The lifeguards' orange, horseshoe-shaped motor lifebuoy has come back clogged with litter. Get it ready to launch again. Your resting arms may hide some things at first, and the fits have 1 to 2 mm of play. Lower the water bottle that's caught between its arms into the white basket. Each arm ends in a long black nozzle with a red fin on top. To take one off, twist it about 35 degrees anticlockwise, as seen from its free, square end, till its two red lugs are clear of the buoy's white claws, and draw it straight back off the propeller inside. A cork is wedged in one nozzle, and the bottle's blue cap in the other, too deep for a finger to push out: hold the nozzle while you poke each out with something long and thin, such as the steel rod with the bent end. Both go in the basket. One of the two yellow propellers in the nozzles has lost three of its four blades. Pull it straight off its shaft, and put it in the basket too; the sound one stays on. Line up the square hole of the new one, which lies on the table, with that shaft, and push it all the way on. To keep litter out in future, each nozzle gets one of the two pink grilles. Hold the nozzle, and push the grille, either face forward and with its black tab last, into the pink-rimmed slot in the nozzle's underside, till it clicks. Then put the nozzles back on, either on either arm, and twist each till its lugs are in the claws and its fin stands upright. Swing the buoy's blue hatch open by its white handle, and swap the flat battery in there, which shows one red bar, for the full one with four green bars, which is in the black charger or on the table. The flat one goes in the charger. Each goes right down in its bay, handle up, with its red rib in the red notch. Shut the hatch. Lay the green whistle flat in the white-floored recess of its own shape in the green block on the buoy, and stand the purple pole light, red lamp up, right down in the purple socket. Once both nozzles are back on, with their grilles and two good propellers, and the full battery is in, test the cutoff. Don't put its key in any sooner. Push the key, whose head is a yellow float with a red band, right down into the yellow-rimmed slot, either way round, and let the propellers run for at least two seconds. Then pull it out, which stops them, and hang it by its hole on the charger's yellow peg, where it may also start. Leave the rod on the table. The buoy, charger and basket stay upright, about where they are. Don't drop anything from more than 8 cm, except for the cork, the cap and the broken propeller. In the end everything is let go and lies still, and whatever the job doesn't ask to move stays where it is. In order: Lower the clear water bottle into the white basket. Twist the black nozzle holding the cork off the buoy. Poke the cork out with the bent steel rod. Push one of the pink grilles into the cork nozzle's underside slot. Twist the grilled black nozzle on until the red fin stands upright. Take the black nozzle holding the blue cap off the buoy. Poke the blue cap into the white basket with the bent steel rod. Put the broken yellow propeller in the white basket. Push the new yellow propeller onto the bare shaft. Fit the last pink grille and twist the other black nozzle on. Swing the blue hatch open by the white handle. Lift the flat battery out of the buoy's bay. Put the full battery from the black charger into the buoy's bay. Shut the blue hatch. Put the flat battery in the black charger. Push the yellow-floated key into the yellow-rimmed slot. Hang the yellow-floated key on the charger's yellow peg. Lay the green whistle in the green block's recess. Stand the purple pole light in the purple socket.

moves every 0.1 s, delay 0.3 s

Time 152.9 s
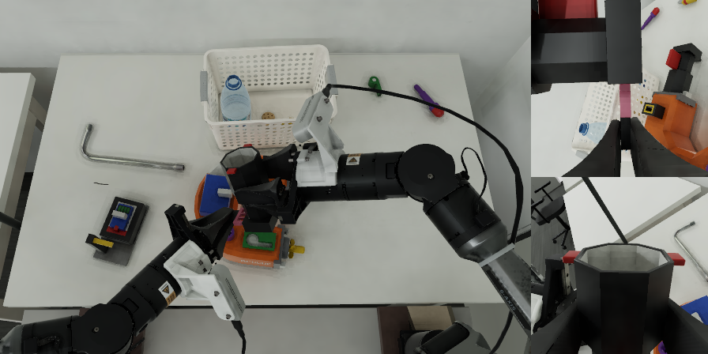C568 R494635303410541510530545584050 L488652298558531575528579446005

L508498498
L509497497
R499500498 L510497497500502499495
R499500498 L510497497
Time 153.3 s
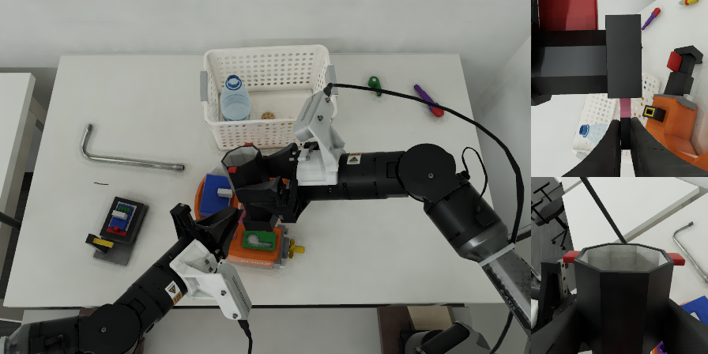C568 R495635304410541511531545584050 L490651298557531576528579446005

R499500498 L509497497
R499500498 L510497497
L509497498
L510495497
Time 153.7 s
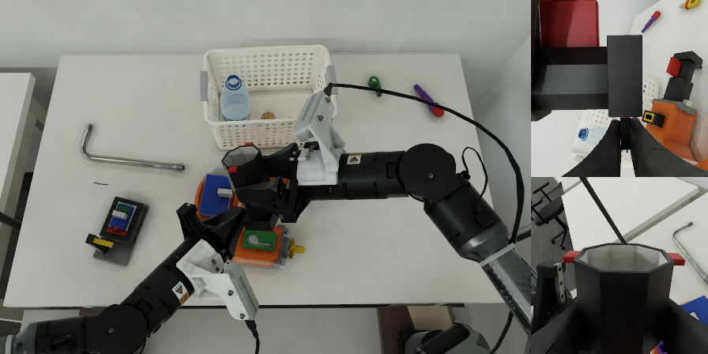C568 R495635304410542511531545584050 L492650298557531576529579446005

R499500498 L509495497
R498501498 L508495497500503499495
R498501498 L500500500500500500496
R497501498
